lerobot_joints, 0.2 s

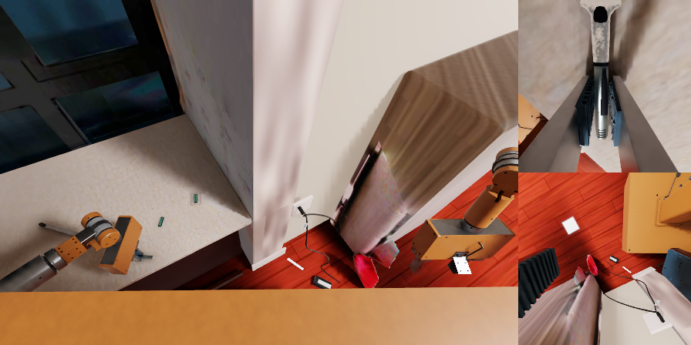R joints 140 -32 -138 -114 85 113 -131, 228 -429 254, -24 1 -97, -1 100 1, 88. L joints -89 -58 128 -101 -23 80 -126, 339 431 16, 0 0 -100, 100 -5 0, 12. Torso joints 194. Base. Camera 60 1 885, 59 0 -81, -1 -100 -1
{"right_j1.pos": 140.3, "right_j2.pos": -32.0, "right_j3.pos": -137.8, "right_j4.pos": -113.8, "right_j5.pos": 85.4, "right_j6.pos": 113.1, "right_j7.pos": -130.7, "right_grip.pos": 100, "left_j1.pos": -88.5, "left_j2.pos": -58.5, "left_j3.pos": 128.1, "left_j4.pos": -101.4, "left_j5.pos": -23.4, "left_j6.pos": 80.3, "left_j7.pos": -126.1, "left_grip.pos": 13, "t1.pos": 194.4, "forward.pos": 0.0, "left.pos": 0.0, "turn_left.pos": 0.0}

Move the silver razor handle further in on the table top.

{"right_j1.pos": 140.3, "right_j2.pos": -32.0, "right_j3.pos": -137.8, "right_j4.pos": -113.8, "right_j5.pos": 85.4, "right_j6.pos": 113.1, "right_j7.pos": -130.7, "right_grip.pos": 100, "left_j1.pos": -88.5, "left_j2.pos": -58.5, "left_j3.pos": 128.1, "left_j4.pos": -101.4, "left_j5.pos": -23.4, "left_j6.pos": 80.3, "left_j7.pos": -126.1, "left_grip.pos": 2, "t1.pos": 194.4, "forward.pos": 0.0, "left.pos": 0.0, "turn_left.pos": 0.0}
